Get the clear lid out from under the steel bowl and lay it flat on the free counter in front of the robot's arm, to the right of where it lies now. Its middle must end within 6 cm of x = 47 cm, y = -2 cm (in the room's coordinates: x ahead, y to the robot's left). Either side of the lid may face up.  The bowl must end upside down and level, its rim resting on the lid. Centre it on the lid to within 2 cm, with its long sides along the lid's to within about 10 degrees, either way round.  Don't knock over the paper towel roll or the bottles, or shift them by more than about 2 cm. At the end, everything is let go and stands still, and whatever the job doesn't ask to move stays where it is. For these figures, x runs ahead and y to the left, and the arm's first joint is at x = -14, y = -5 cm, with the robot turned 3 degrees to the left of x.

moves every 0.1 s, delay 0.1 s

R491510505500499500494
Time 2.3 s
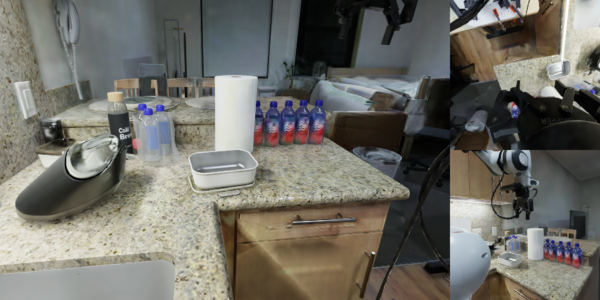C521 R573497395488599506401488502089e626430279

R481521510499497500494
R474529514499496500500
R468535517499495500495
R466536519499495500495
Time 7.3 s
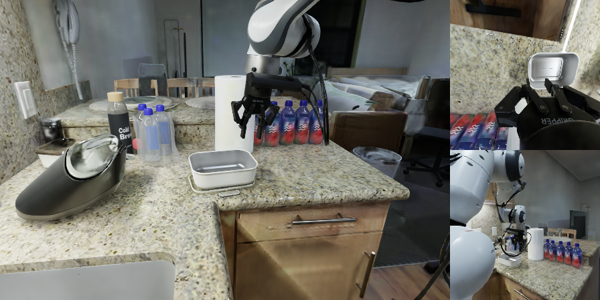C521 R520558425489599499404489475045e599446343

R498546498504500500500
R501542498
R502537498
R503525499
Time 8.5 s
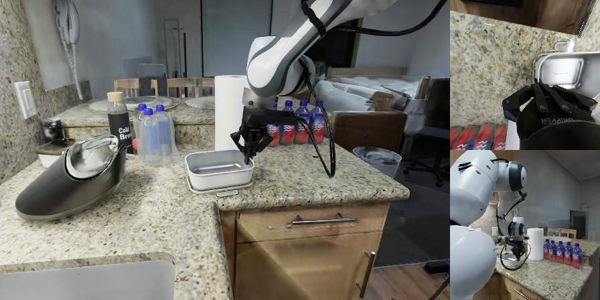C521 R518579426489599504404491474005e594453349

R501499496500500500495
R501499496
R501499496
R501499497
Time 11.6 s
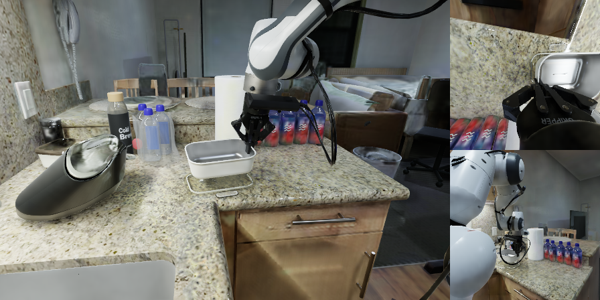C521 R519569425489599504404491474005e596448345

hold
hold
hold
hold
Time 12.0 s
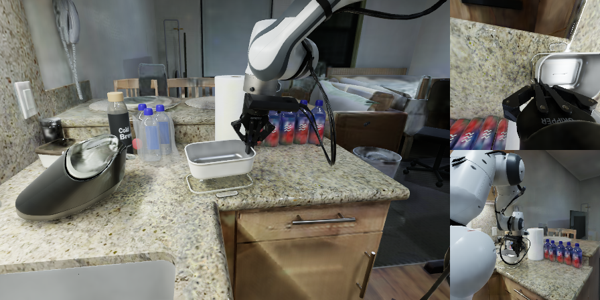C521 R519570425489599504404491474005e596449345

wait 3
R514500496500508501495
R527501492499517501495
R540501489499524501495
R549499485499528501495
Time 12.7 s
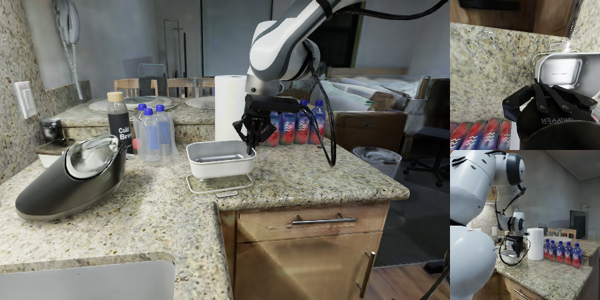C521 R521571425489599503402489481005e597448345

R552496481500530501495
R553494479500531501495
R553493477500531500495
R553493476500531500495
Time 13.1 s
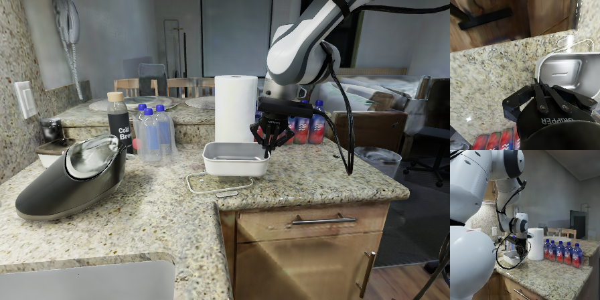C521 R534572423489599503401489509005e600444341

R553493477501531501495
R552493477501531501495
R552494477501531501495
R552494477500531501495
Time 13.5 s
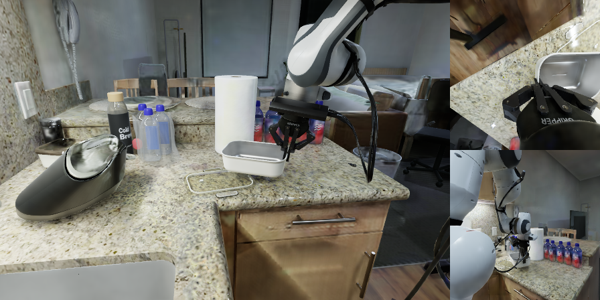C521 R547573419490599505408489537005e604439335

R551494477500531502495
R551494478500531502495
R549495479501530501495
R545496480501527501495
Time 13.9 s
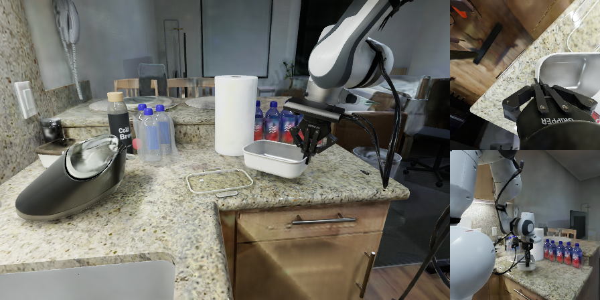C521 R561573415491599505422490562005e608436330

R533495482502520501495
R525500484502516501495
R518504487502513501495
R514506489502511501495
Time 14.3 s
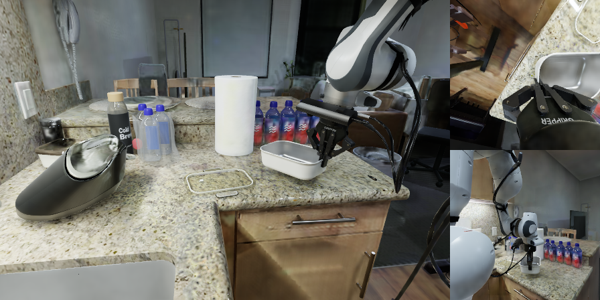C521 R570574412492600506435490575005e611434327

R511508491502508501495
R508508494502506501495
R505508495502504501495
R504509497501503500495
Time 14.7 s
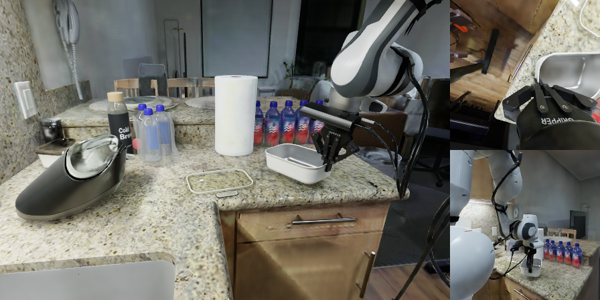C521 R572577410492599507439490578005e611434327

R503510497501503500495
R503511498502503500495
R503509499502503500495
R502506498502503500531
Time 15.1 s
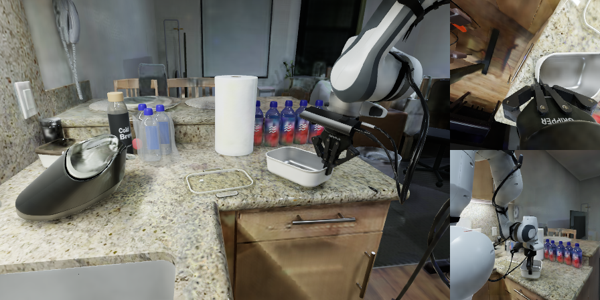C521 R573579410492599507439490579005e611435329

R502503498502503500531
R502501498502503500528
R502501497501503500519
R503501496501502500509
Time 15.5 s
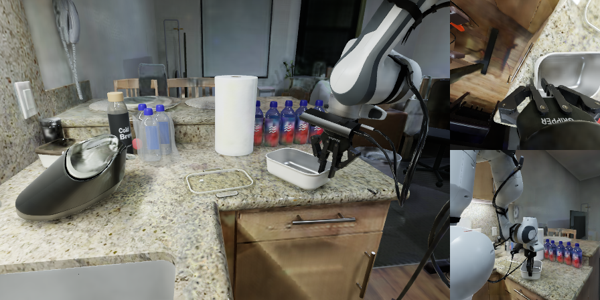C521 R573580410492599507440489579031e610435329

R503501496
R503501496
R502500497
R501499498
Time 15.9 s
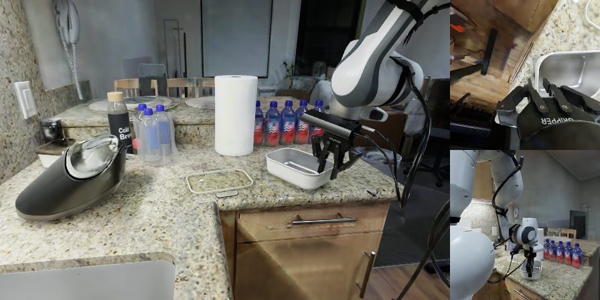C521 R573581410492599508441489580036e610435329

R500498499
R500497499
R500497499
R500498499
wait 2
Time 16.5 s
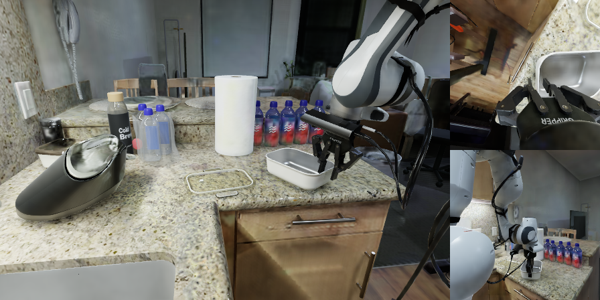C521 R573580409492599508441489580036e611435329

hold
R499479500
R498458500500499500500
R490455502499492499500
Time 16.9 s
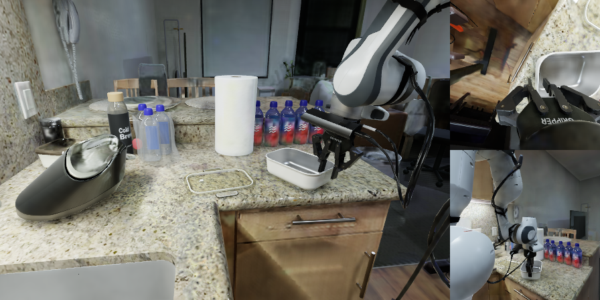C521 R573579409492599509441488580036e611434327

R482460504499486499500
R474474506498479498500
R469489508498475497500
R466498510497472497500
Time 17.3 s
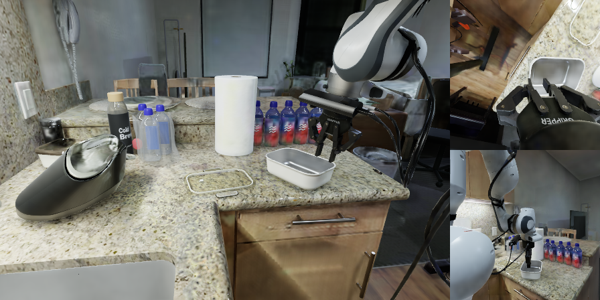C521 R569567410492599509432488572036e613431321

R464503513497471497500
R463505515497470497500
R462507517497470496500
R462507517497470496500
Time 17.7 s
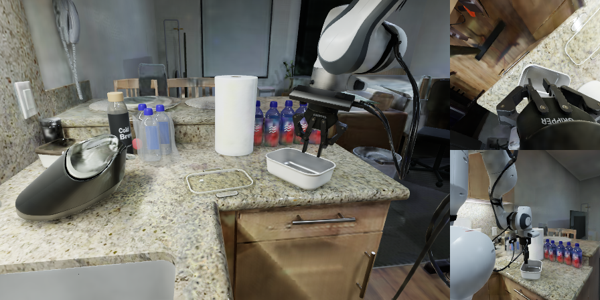C521 R559564411493600507415491551036e611433323

R461507517497470496500
R461507517496470497500
R461507517496470497500
R461507517496470497500
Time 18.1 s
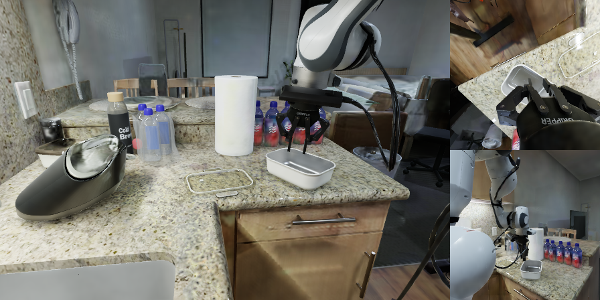C521 R549564414495600505404494526036e607435328

R461507517497470496500
R460507516497470496500
R460507516497470496500
R458512516496473497500
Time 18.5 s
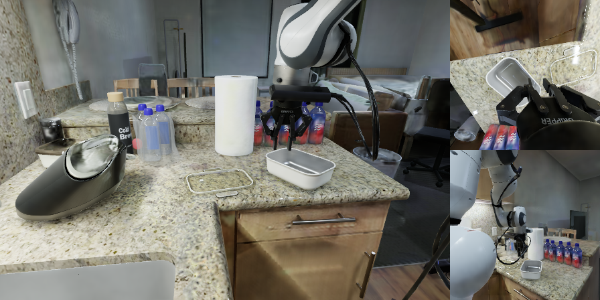C521 R541563417498600503400498502036e604438332

R457516517496476497500
R466517515497482498500
R470521514497488499500
R475523513497492499500
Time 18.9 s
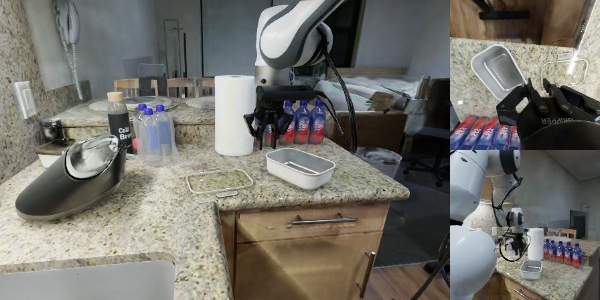C521 R530564419500600502402500479036e599443338

R477523511497495499500
R479521510497496499500
R481519509497496499500
R484517508497497499500
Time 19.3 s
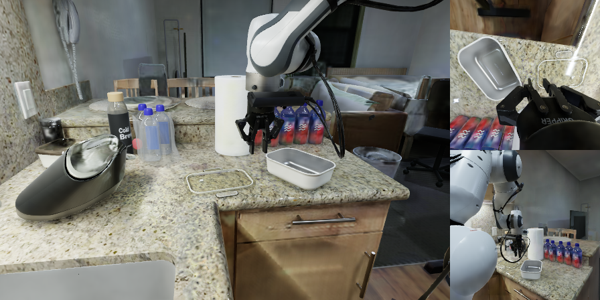C521 R525568421500600502403500475036e596447342

R485516508498497499500
R486515507498497499500
R487515507498498499500
R487515506498498499500
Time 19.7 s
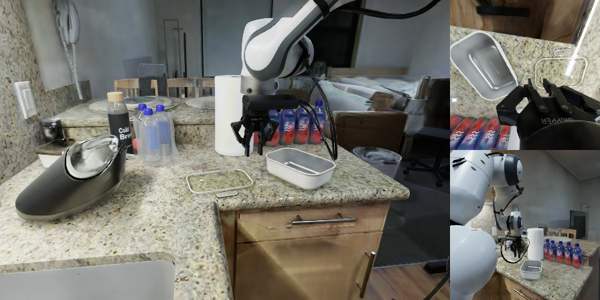C521 R522570422500600502403500474036e594449344

R490514505
R493512505
R495511504
R495510504
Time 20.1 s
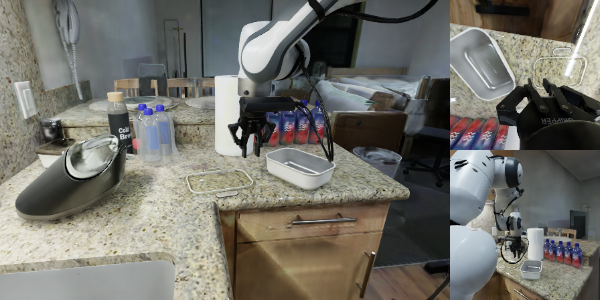C521 R520572423500600502404500473036e593450345

R496509504
R496509504
R496509504
R497507503
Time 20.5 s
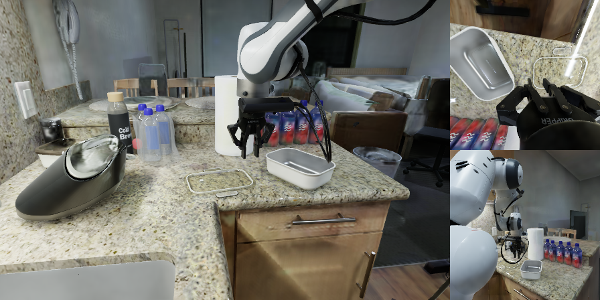C521 R520572423500600501404500473036e592451346

R498504502
hold
R501498500
R502497500
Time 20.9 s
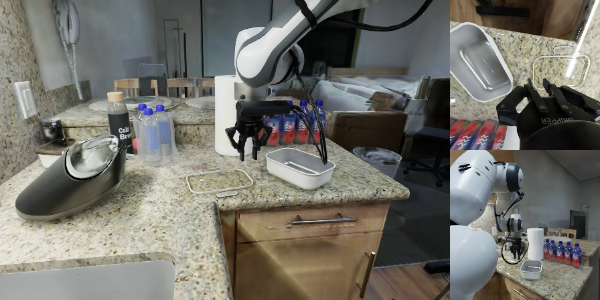C521 R518575424501600500404501473036e591453348

R502498499
R502498498
R501498498
R501498498
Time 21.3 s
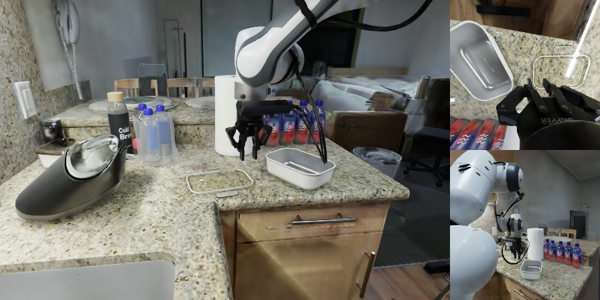C521 R519574425501600500404501472036e591453348

R501498498
R501498498
R501498498
R501498498
R501499497
R501499497
R501500497
R501500497
R501501498
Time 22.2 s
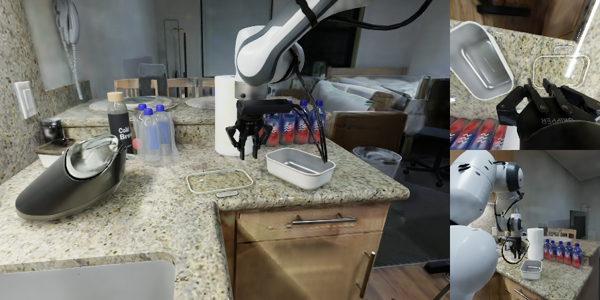C521 R519574424501600500404501472036e591453347

hold
hold
hold
hold
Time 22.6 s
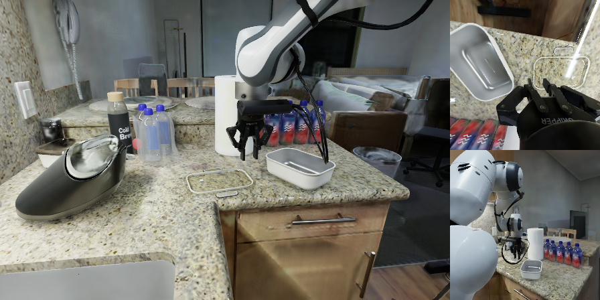C521 R519574424501600500404501472036e591453347

hold
R499503501
R499506501
R499509501
R499511502
R498513503
R497514504501499501500
R496514505
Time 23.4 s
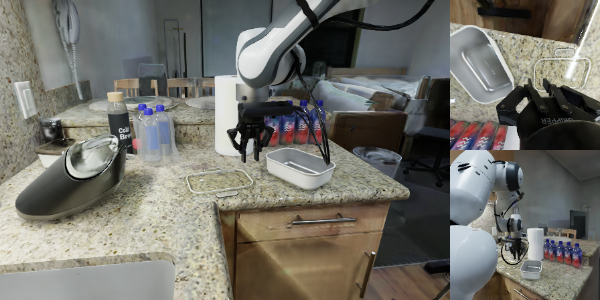C521 R520575423502600499404501472036e591453347

R496515506
R496516507
R496517507
R496518507
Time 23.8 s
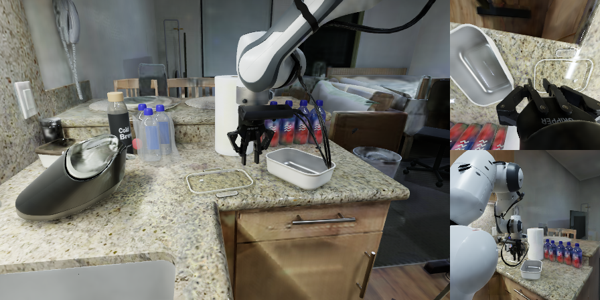C521 R520577422501600499404501472036e591454348

R495518507501498501500
R495516507
R495516507
R496516507
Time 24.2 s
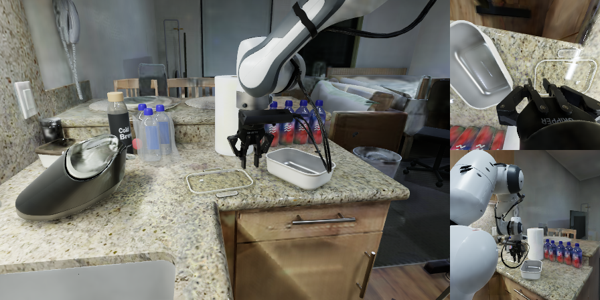C521 R520580422501600499404500471036e590455349

R496517507
R496517507
R496518507
R496518507
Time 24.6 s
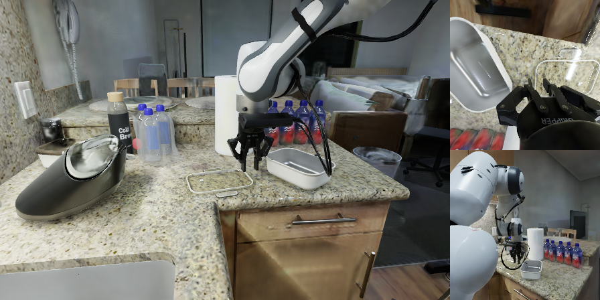C521 R520583422501600498404500471036e590456350

R496518507
R496518507
R495517507
R495517507
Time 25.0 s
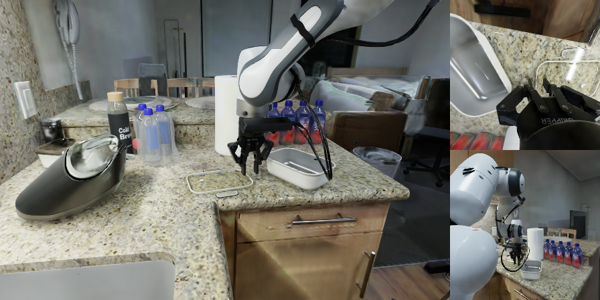C521 R520586422500600498404500472036e589457351

R495517507
R495518508
R496518508
R496518508
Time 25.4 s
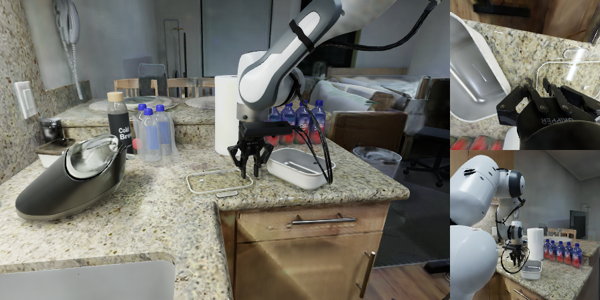C521 R520588422500600498404499472036e589458351

R495518508
R495518508
R500500500500500500500
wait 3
R498500504501499500500
R496499508502499499500
R496499508502499499464
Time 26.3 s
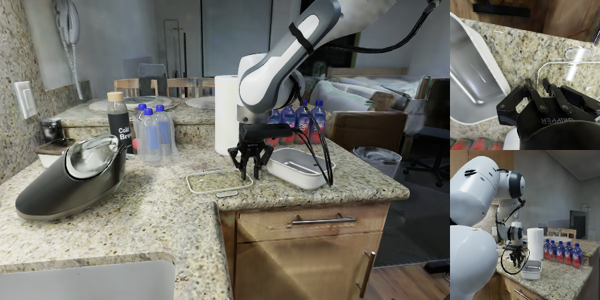C521 R520589422500600498404499472036e589459352

R496499508502499499464
R496500507502499499468
R497500507502499499478
R497501506501499499485
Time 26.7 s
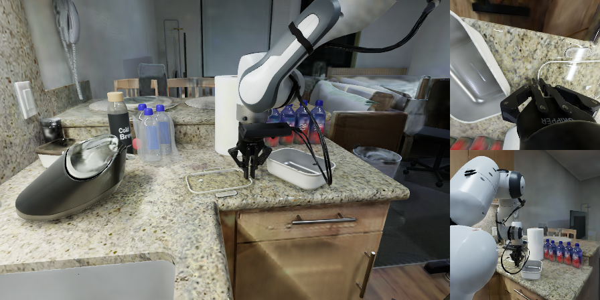C521 R519589423500600498404499472016e589459352

R498502505501499499485
R499503504500500499485
R499504502
R499503501
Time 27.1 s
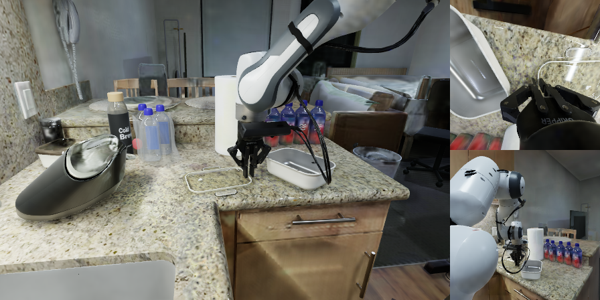C521 R519588424500600500404500470016e588459352

R499502501
R499502501
R500495500
R500489500
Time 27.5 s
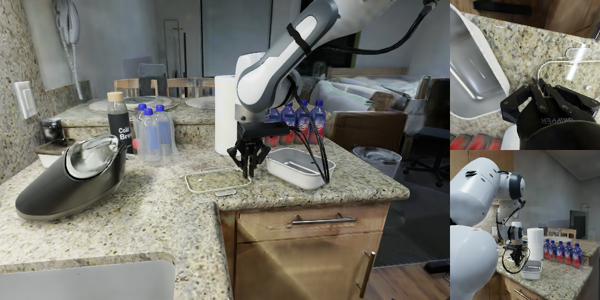C521 R519589424501600499404500470016e588460352

R500472499
R501457499
R502440497
R502428494
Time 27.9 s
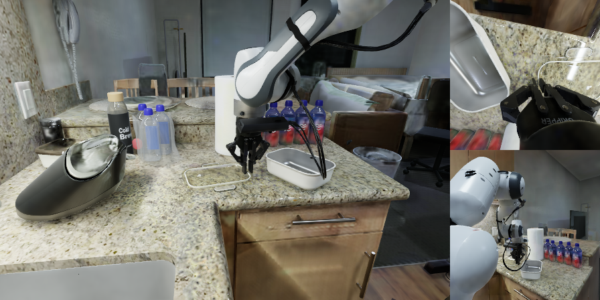C521 R518584426501600500404501471016e589459351

R502443491
R502463489
R503483488
R503495488498501502490
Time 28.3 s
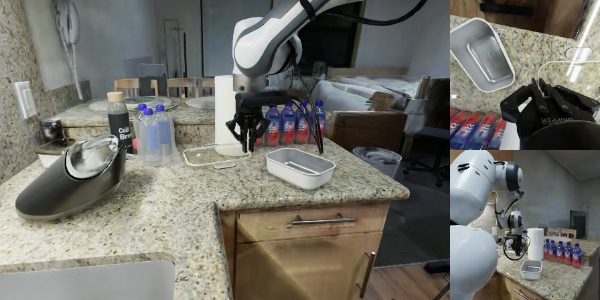C521 R518569427502600501404503470016e591453347

R503499490
R503498493
R502496497
R501495500
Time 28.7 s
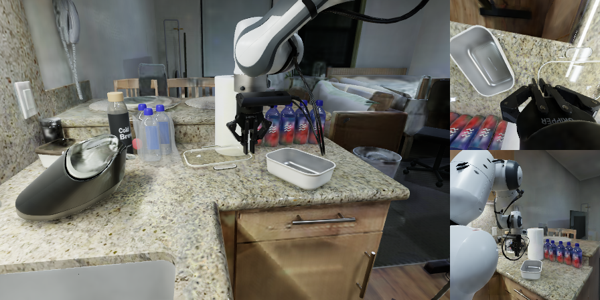C521 R519569424502600499404502472016e592452346

R500496501
R499498502
R498501501
R498502501
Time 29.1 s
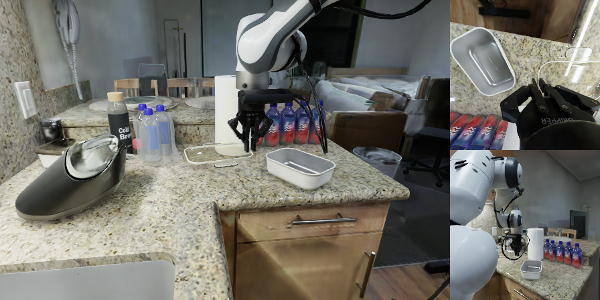C521 R519567424501600500404501472016e593450345

R499502501
R499502501
R499501502
R499501502
R499501502
R499501502
R499501502
R499501502
R499501502
R499501501
R499501501
R499501501
R499501501
R513501503500504500490
R528500505500509500490
R541500506500514500490
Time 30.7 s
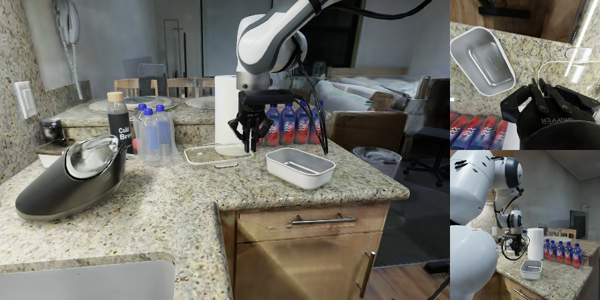C521 R520568424501600499404500472016e593450345

R551499504500517500490
R555496500501518499490
R555493496501518499490
R554492493501519499490
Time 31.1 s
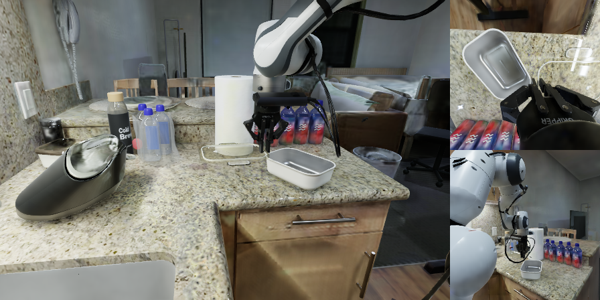C521 R533570429500600499401500485016e597449346

R554491492501519499490
R554492492501519499490
R554492492501519499490
R554493492501519500490
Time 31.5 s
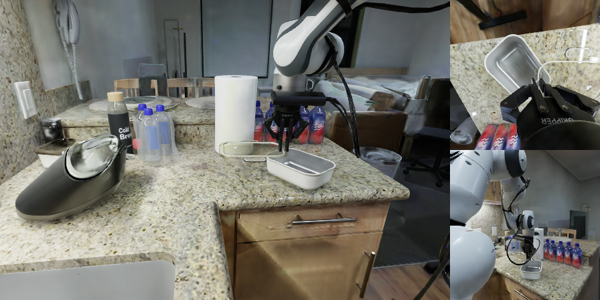C521 R548570431500600499400500502016e602445343

R552493492501519500490
R552493492501519500490
R552493493501519499490
R551493493501519499490
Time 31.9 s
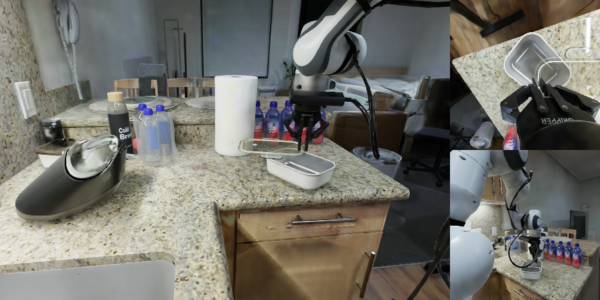C521 R563569432500600499402500518016e606442341

R550493493501519499490
R550493493500519500490
R549493493500519500490
R549493494501519500490
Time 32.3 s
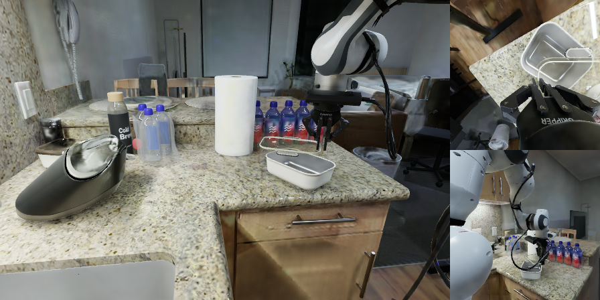C521 R578569433500600499406501534016e610440339

R549494494501519500490
R548494493501519500490
R547495493501519500490
R547495494501519499490
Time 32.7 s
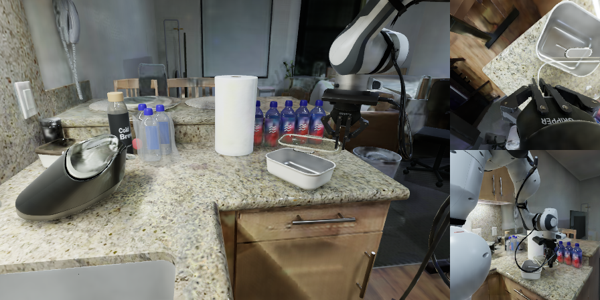C521 R593569435500600499413501550016e614439338

R544495494500518500490
R540502494500517500490
R538510494500516500490
R527523493500512500490
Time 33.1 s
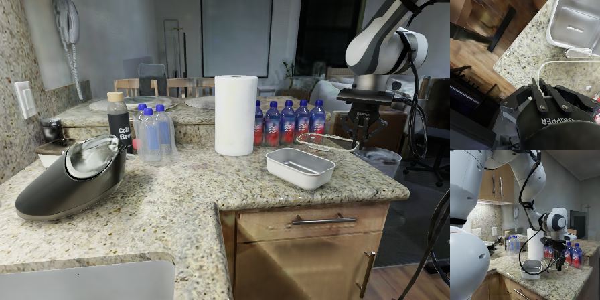C521 R607570435500600499422501563016e617438338

R516531493500509500490
R506530494500506499490
R500530495500504499490
R499525496500504499490
